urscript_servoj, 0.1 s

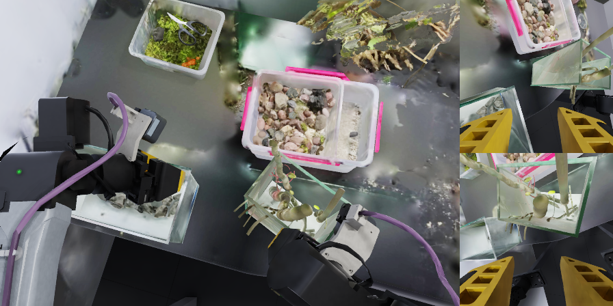R joints 53 63 78 -78 12 84, 167 -72 273, 44 22 -87, -47 -77 -43, 46. L joints 2 84 80 -72 42 19, 293 131 241, 21 -66 -73, -44 -72 53, 43. Camera 148 -6 863, 27 6 -96, 1 -100 -6
servoj([0.9179, 1.0985, 1.3632, -1.3691, 0.2176, 1.4640]) # right
rq_move(128) # right
servoj([0.0428, 1.4741, 1.4047, -1.2586, 0.7275, 0.3275]) # left
rq_move(137) # left

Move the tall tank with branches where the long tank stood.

servoj([0.4113, 0.7729, 1.1205, -1.2073, -0.2152, 1.1033]) # right
rq_move(126) # right
servoj([-0.1708, 1.5360, 1.3736, -0.9639, 0.8549, -0.0297]) # left
rq_move(135) # left
